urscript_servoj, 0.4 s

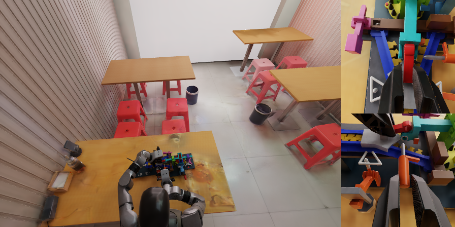R joints -37 -23 50 -30 69 31 -83, 296 -21 87, 87 5 -48, 8 -100 4, 11. L joints -88 33 -71 42 -40 26 -61, 370 1 97, 8 -62 -78, -99 -12 0, 9. Camera -74 -67 1085, 67 -2 -74, -6 -100 -3
servoj([-0.6387, -0.4037, 0.8760, -0.5244, 1.2061, 0.5417, -1.4539]) # right
rq_move(221) # right
servoj([-1.5316, 0.5839, -1.2402, 0.7284, -0.6997, 0.4514, -1.0612]) # left
rq_move(226) # left

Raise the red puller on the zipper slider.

rq_move(255) # right
servoj([-1.6499, 0.4738, -1.3471, 0.8058, -0.6194, 0.6004, -1.1132]) # left
rq_move(255) # left
